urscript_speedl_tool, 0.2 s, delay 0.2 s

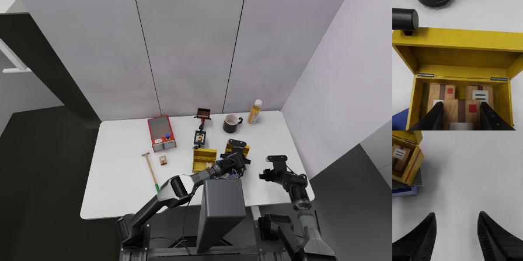R 343 895 356, -4 86 52, 100 1 8, 40. L 199 945 457, 18 85 50, 96 -4 -27, 34. Camera 1072, 0 84 55, 100 0 0

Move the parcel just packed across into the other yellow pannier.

speedl(in_tool([0.000, 0.000, 0.000, 0.00, 0.00, 0.00]), a=5) # right
rq_move(153) # right
speedl(in_tool([0.017, 0.005, 0.018, -0.04, -0.04, 0.05]), a=5) # left
rq_move(178) # left
